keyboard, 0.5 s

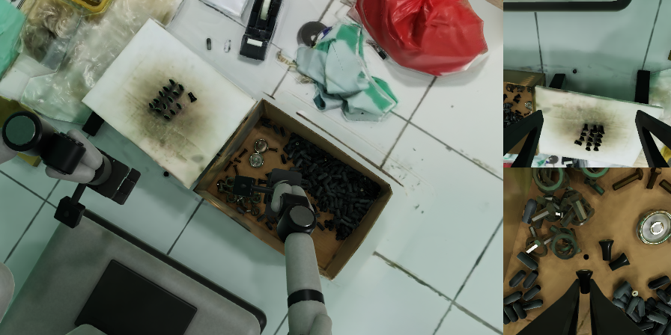R 49 1423 49, -18 98 4, 18 -1 98, 9. L -274 1187 76, 3 100 -4, -87 5 49, 89. Camera 1462, 0 100 8, 100 0 0

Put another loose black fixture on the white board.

R> a57 r75 w42 i1 e13 j1 x9
